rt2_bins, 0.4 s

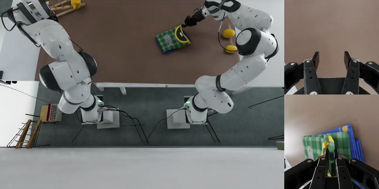R 589 -306 75, -10 69 -71, 17 -70 -70, 12. L 411 577 230, -1 0 -100, 98 -21 -1, 51. Camera -237 15 1139, 25 0 -97, 1 -100 0

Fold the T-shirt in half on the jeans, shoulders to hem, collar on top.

0 128 128 128 128 128 128 255 128 128 128 128 128 128 107
